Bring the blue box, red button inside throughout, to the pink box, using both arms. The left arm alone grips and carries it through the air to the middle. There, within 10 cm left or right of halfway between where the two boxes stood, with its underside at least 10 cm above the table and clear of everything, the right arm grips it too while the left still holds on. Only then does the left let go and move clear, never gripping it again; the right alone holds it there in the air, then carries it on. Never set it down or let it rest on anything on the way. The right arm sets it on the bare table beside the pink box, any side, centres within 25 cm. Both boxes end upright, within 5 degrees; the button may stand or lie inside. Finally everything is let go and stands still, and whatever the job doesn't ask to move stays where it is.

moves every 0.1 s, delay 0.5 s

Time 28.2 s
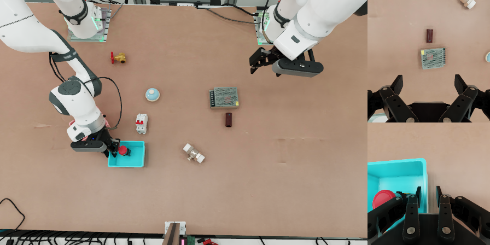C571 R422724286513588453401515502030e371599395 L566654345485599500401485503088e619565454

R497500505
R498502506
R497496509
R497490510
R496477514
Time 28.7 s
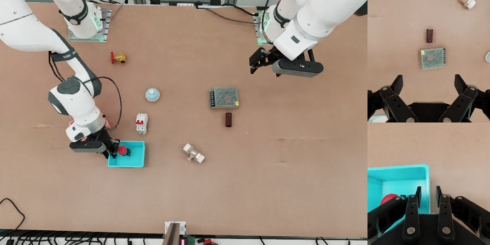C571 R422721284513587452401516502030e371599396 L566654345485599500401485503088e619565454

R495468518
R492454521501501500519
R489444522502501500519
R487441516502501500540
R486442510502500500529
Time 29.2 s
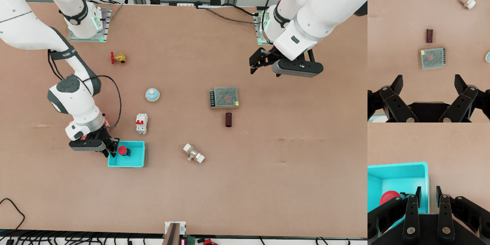C571 R422720286513587452401515502030e371597397 L566654345485599500401485503088e619565454

R488453505502499500539
R490464502502498499525
R495481501502498498512
R498492501502498498500
R500500501503498498500
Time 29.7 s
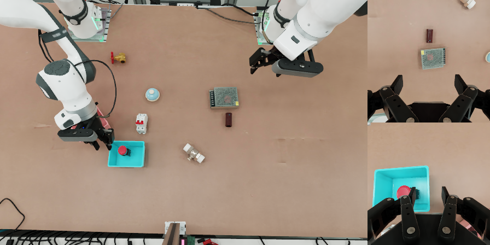C571 R420702290511586451401514503056e368586406 L566654345485599500401485503088e619565454

R502502501503498498500
R503500500502498498500
R503500499502498498500
R502500498
R501501498
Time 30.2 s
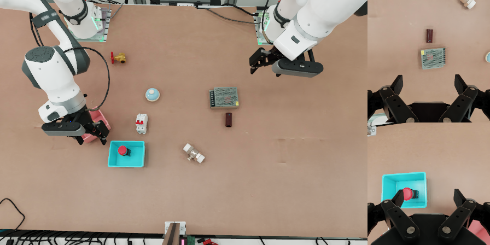C571 R416691290510587451401513504088e365580414 L566654345485599500401485503088e619565454

R501501497
R501501497
R502502497
R502502497
R502501497
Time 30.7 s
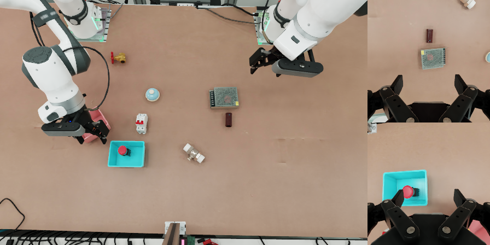C571 R416691291511587453401515503088e364580414 L566654345485599500401485503088e619565454

R501500497
R501499496
R501498497
R501499498
hold
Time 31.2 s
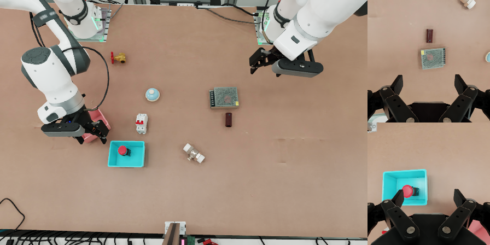C571 R416691291512588453401515503088e364580413 L566654345485599500401485503088e619565454

hold
hold
hold
hold
hold
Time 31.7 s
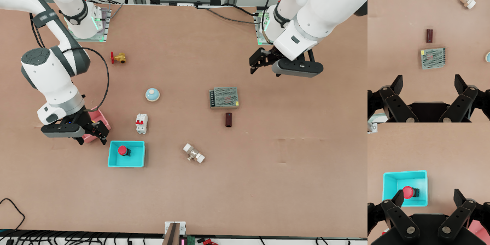C571 R416691290512588453401515503088e364581413 L566654345485599500401485503088e619565454

hold
hold
hold
hold
hold
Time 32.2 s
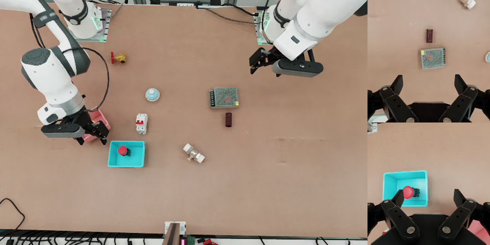C571 R416691290512588453401515503088e364581413 L566654345485599500401485503088e619565454

hold
hold
hold
hold
hold
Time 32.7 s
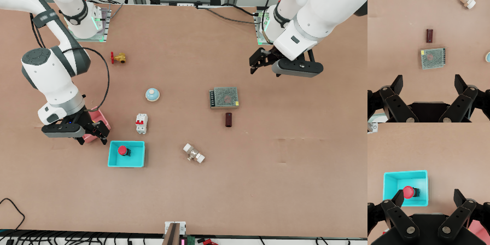C571 R417691291512588453401515502088e364581413 L566654345485599500401485503088e619565454

done
